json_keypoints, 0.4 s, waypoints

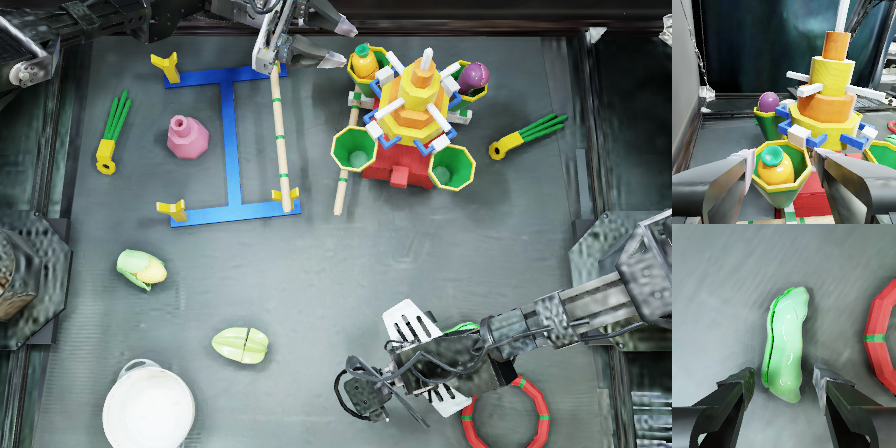R -96 -172 20, 15 -26 -95, -87 -50 0, 44. L 306 -33 156, -30 -95 -11, -95 29 9, 42. Camera -151 -21 908, 26 0 -97, 0 -100 0
{"right": {"points": [-114.1, -141.7, 134.3, -68.2, -156.6, 19.9, -123.7, -188.3, 19.6]}, "left": {"points": [341.4, 80.5, 168.4, 275.9, -24.3, 158.5, 335.2, -42.3, 152.7]}}

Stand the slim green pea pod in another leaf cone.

{"right": {"points": [-112.2, -144.7, 130.8, -65.7, -161.7, 17.0, -121.0, -192.9, 16.7]}, "left": {"points": [345.8, 86.9, 175.4, 281.6, -18.8, 166.0, 341.1, -36.1, 160.2]}}
